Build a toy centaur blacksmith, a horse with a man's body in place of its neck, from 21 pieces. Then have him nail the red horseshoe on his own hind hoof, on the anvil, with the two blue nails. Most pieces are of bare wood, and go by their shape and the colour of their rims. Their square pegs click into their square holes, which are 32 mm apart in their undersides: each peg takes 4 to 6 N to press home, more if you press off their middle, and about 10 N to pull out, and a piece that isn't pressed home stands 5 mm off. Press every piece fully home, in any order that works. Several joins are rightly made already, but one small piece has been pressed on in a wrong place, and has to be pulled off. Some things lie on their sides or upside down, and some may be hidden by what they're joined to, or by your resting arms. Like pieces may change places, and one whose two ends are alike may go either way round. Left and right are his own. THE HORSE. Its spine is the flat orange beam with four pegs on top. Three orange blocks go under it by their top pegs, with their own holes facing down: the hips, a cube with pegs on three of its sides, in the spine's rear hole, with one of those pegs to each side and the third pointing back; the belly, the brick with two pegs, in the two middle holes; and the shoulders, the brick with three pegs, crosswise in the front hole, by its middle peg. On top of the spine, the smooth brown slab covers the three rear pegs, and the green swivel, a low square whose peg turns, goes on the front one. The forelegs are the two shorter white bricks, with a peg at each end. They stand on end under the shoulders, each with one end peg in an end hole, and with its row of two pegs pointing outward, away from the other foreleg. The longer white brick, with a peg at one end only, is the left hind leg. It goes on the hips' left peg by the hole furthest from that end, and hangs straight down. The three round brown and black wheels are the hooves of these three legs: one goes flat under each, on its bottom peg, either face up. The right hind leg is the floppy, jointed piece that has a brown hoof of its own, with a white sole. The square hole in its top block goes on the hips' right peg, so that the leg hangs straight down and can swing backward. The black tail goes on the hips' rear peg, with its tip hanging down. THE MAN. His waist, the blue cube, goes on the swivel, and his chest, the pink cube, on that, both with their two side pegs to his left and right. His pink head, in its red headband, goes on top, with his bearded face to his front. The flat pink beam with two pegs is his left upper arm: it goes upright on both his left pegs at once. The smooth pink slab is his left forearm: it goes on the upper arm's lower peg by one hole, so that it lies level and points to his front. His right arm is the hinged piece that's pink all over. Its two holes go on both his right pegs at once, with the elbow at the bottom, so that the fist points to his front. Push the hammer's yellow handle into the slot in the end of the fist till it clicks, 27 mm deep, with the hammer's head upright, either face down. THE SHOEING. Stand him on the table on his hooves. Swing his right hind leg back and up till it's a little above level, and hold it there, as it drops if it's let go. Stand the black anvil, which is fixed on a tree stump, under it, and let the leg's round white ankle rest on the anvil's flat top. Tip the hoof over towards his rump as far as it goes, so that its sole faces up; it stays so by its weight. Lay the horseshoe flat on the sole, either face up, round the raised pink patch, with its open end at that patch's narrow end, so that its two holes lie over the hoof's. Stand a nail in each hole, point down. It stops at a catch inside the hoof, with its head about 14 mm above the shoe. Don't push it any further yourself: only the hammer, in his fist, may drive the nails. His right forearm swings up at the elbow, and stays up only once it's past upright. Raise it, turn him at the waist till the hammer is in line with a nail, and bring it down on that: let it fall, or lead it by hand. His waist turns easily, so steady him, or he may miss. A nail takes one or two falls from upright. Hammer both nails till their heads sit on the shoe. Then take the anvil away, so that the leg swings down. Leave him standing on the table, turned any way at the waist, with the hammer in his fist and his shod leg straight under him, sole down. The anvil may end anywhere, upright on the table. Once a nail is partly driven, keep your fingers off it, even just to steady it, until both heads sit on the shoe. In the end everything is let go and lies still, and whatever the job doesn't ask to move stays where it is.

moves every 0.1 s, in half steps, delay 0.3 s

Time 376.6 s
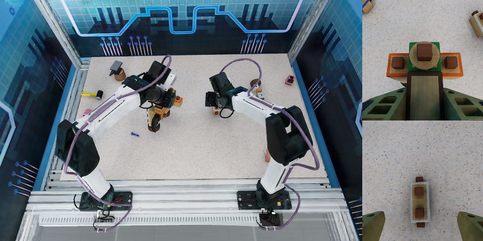C561 R539714397502583556600503493075 L483690383522586546591498460031

R505552475482496495500 L494496475450500459490
R507552474482496495500 L495492474449500457490
R507554474482496495500 L496490472449500454490
R507554474481496493500 L495488470448500452490
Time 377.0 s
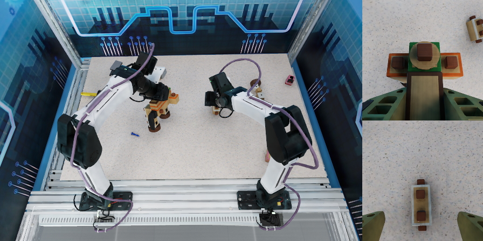C561 R539713398501582557600504493075 L478691387533588533592477469031

R506554472481496493500 L497486469447500451490
R508554471481496493500 L500482467446500449490
R508554471481496493500 L502478466445498447490
R509554473481496493500 L502476463445498447490
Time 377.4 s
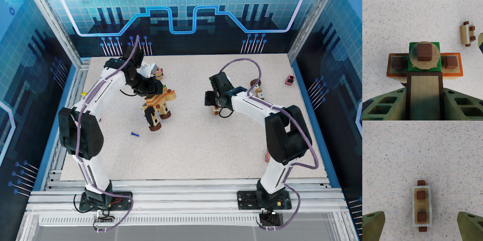C561 R539713399501582558600504493075 L473691391546586521588458481031

R508554471481496493500 L502472463444496446490
R508554471481496493500 L502470466444496443490
R508554471481496493500 L502466466443494441490
R508554471481496493500 L503464465442494440490
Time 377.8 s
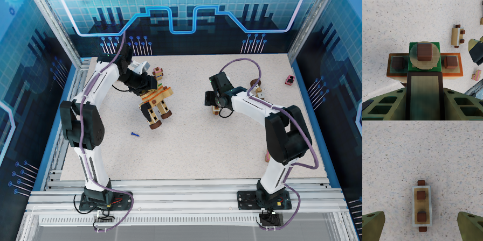C561 R539713399501582558600504493075 L469692395559580511581442494031

R508554471481496493500 L504460466441492438490
R508554471481496493500 L522462464441492438490
R507548474482496495500 L538466466441490438490
R507538474485498495500 L560470459452494448490
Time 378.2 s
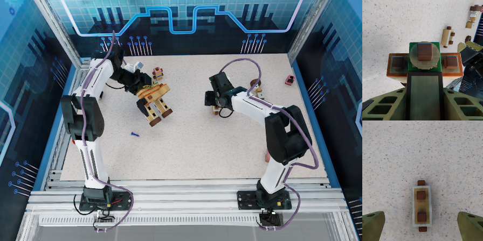C561 R539714399501582558600504493075 L465694398571571503570429510031

R506524480489498498500 L568470459462496455490
R505518482492498498500 L567476460469498463490
R505518482492500498500 L567472460476502466490
R505516482492500498500 L550456463482502469490
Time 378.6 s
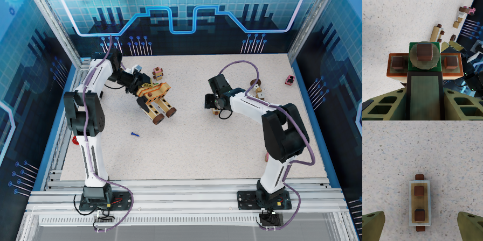C561 R539718397502584554600502494075 L467696399580560497558423525031

R505516482492500498500 L539452465485502469490
R505516482492500498500 L536452463485502469490
R505516482492500498500 L538452459484504472490
R505514482492500498500 L541448457486506471490
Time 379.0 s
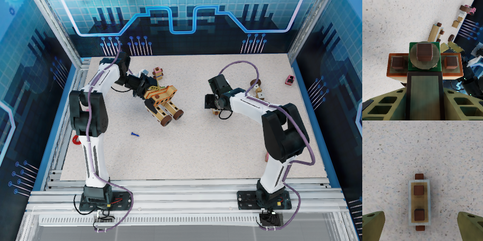C561 R539718397502584554600501494075 L473700398582557496556423530031

R505516482492500498500 L541444457486506471490
R505514485492500498500 L540446455486506471490
R503512486493500500500 L533444455486506471490
R503512486493500500500 L529438456487506473490
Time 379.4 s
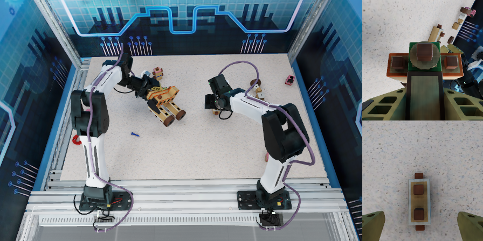C561 R539718397502584554600501494075 L476702398582557496555423532031

R504510488493500500500 L524434456489506472490
R504510488493500500500 L521434455489506472490
R504510488494500499500 L520434454489508472490
R502510489 L520432454490508473490
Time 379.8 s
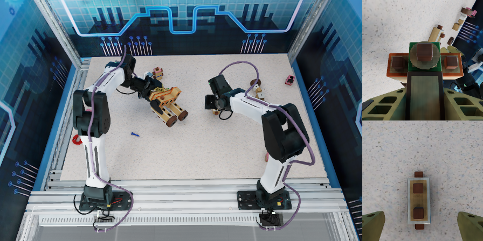C561 R539719397502585553600501494075 L478703399582557496555423533031

R502510489 L519432452490508473490
R505510490 L519432452490508473490
R505510490 L521432451489508472490
R505510490 L519434452489508472490
R503510491 L520434454487510473490
R502510489 L520434454487510473490
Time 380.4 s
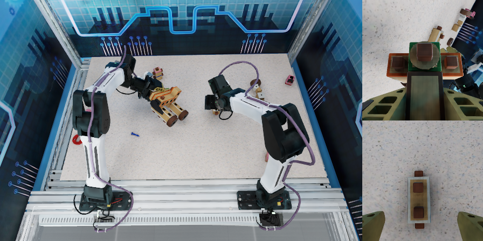C561 R539719396502585553600501494075 L478703399582557497554423533031

R502510489 L520434454489510472490
R505510490 L521432455490508473490
R505510490 L521434455490510473490
R505510490 L520434454489510472490
R503510491 L520434454489510472490
R503510491 L520434454490510473490
R503508491 L520434454490510473490
R503508491 L520434454490510473490
R503508491 L520434454490510473490
R503508491 L520434454490510473490
R502506492 L520436457490508473490
R502506492 L516448459487508475490
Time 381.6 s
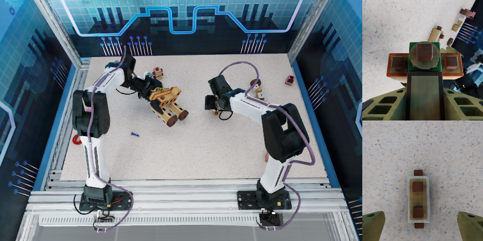C561 R540719396502585553600501494075 L478703399583556497554423533031

R501504494 L513466465485506481490
R501504494 L510484472483504485490
R501504494 L510488475483504485490
R501504494 L508488476483504485490
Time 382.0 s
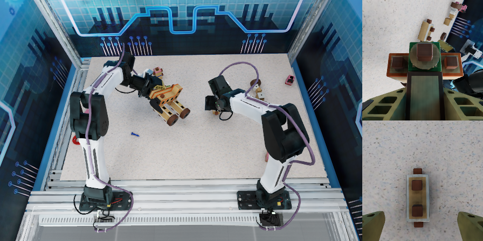C561 R540719396503585552600501494075 L479697397585552497551419530031

R501504494 L508488476484504486490
R501504494 L508488476484504486490
R501504497 L508488476484504486490
R501502497 L508488476484504486490
L509488477486504485490
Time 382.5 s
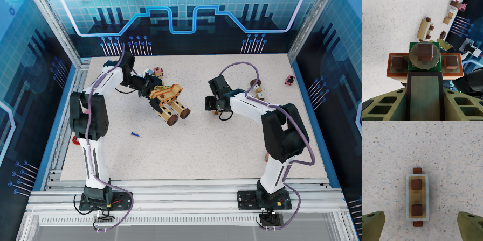C561 R540720396503585552600500494075 L479696396585552496551419530031

L509488477486504485490
R502512506 L509488477486504485490
R503524512 L509488477486504485490
R503534519 L509488477486504485490
R503536527 L508490479487504487490
R499518529506500501500 L506492484488502489490
R496510531508500502500 L505494490493502493490
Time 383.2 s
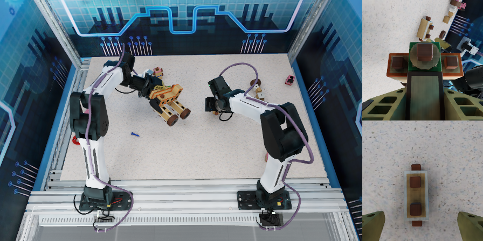C561 R540722395504587549600499494075 L480696396586551495550419531031

R494506532509498503500 L503496493494500494490
R495506537511498502500 L503496493495500496490
R496500534511500502500 L501496494495500496490
R493498533512500504500 L502494496
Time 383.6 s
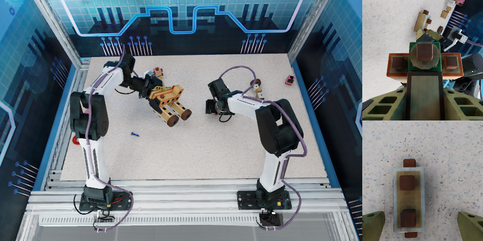C561 R541728396505588547600498494075 L480695394588548493547418533031

R494496535512500504500 L502494496
R494500535512500504500 L502494496
R496502534509500503500 L502494496
R496500534509500503500 L502494496
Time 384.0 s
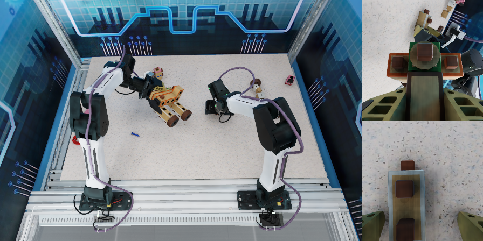C561 R541731397505588547600498494075 L480696394588548492547418533031

R494492532510498505500 L502494496
R492486531512498504500 L501494497
R492486529511498502500 L501496497
R491486527511500502500 L501496497
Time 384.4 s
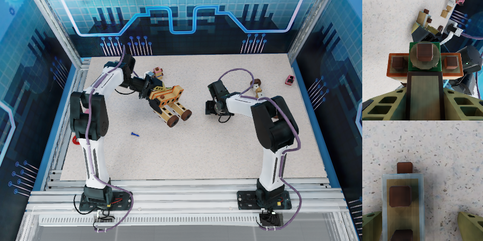C561 R542733398505588546600498493075 L480695393588547492547418533031

R491486527509500503500
R491486527509500503500
R493486526509500503500
R493486526509500503500
R491486527509500503500
R491486527509500503500
R493486526509500503500
R491486527509500503500
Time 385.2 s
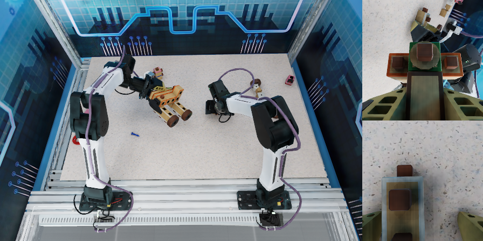C561 R542733398505588547600498494075 L480695393588546492546418534031

R491486527509500503500
R493486526509500503500
R491486527509500503500
R493486526509500503500
R493486526509500503500
R493486526509500503500
R491486527509500503500
R493486526509500503500
R493486526509500503500
R493486523509500503500
R493486523509500503500
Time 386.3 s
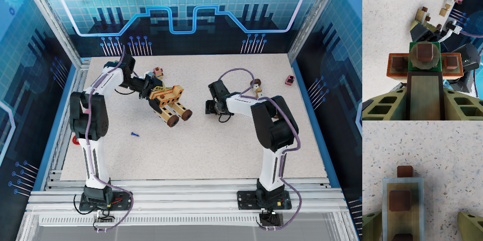C561 R542733399505588547600498494075 L480695393588546492546418534031

R493486523508500502500
R495486522508500502500
R495486522508500502500
R495486522508500502500
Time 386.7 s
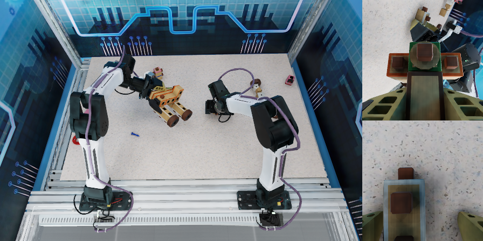C561 R541733399504588548600498494075 L480695393588546492546418534031

R495486522508500502500
R495486522508500502500
R494486520508500502500
R496488517507500503500
R499492510
R500494507
R498496504
R498496504
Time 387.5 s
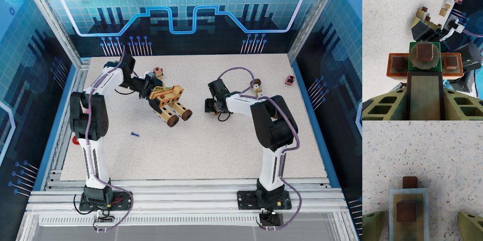C561 R541732401504587550600499494075 L480695393588546492546418534031

R498496504
R498496504
R498496504
R498496504
R491496504500498500500
R485496503500494500500
R482496502500494500500
R488502496
R490504495
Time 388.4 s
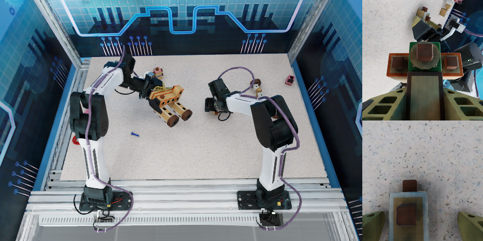C561 R541732402503586551600500494075 L480695393588546492546418534031

R491504494
R491502494
R496502493
R503502493498500501500
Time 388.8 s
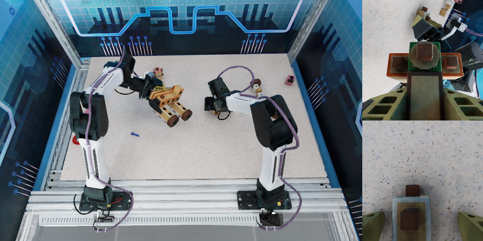C561 R540732403503586551600500495075 L480695393588546492546418534031

R507502493498504501500
R505502492
R503502491
R503502491
R503502491
R503502491
R503502491
R503502491
R503502491
R503502491
R501498494
R501494497
R500492500
R500492500
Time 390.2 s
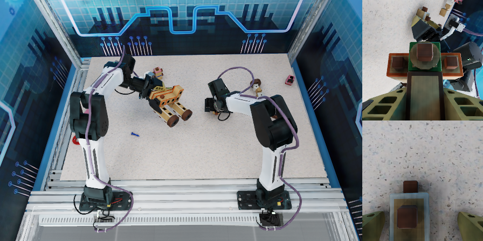C561 R541733402503586550600499494075 L480695393588546492546418534031

R500492500
R500494500
R500494500
R500494500
R500494500
R500494500
R500492500
R500494500
R500494500
R500494500
R498492501
R498492501
R498492501502500499460
R498494501502500499460
R501494502502500499461
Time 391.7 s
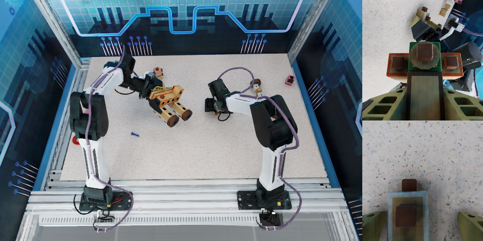C561 R541733401504587550600500494075 L480695393588546492546418534031

R501494502502500499481
R501494502502500499488
R500494500502500499488
R500494500502500499488
